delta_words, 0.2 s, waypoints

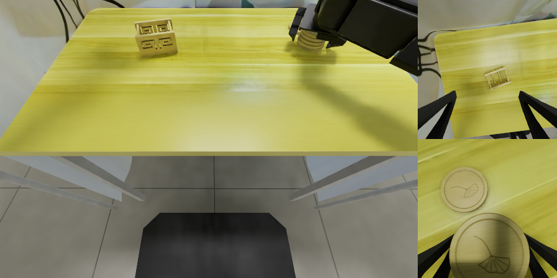R 310 296 512, 21 86 46, 92 -1 -40, 96. L -197 38 523, 5 95 31, 99 -1 -13, 99. Base. Camera 310, 0 87 49, 100 0 0

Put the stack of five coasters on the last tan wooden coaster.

R left 1 away 1 tipaway 0 close 33 L right 0 B500500500
